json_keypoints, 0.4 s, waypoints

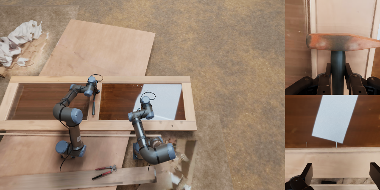R 337 -401 170, 0 0 -100, 0 -100 0, 87. L 610 159 58, -1 12 -99, 5 -99 -12, 23. Camera -373 -358 1977, 45 -1 -89, 0 -100 1
{"right": {"points": [337.7, -400.9, 290.1, 337.5, -347.3, 170.2, 337.5, -454.0, 170.0]}, "left": {"points": [611.0, 144.2, 176.9, 610.8, 137.6, 55.1, 608.9, 180.1, 60.4]}}

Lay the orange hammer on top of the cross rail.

{"right": {"points": [338.7, -400.8, 290.6, 338.3, -347.1, 170.6, 338.3, -454.3, 170.5]}, "left": {"points": [611.9, 144.0, 160.1, 611.3, 148.9, 39.8, 610.4, 168.8, 42.2]}}
